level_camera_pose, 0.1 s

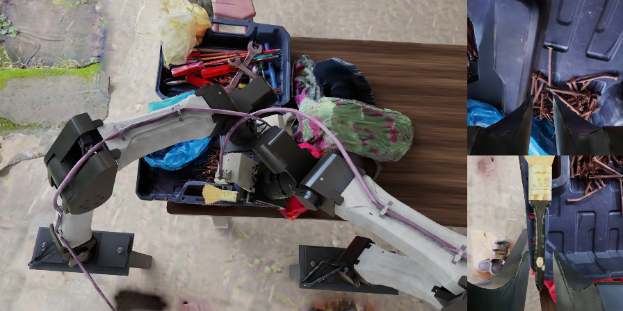R 67 757 167, -51 86 7, 14 1 99, 23. L 20 809 292, 32 95 3, 8 1 -100, 20. Camera 884, 1 95 32, 100 -1 0
R517689292449586507514501599023 L505702323532595503508501400020

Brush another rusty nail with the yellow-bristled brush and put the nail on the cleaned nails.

L506704322531595502508499400020
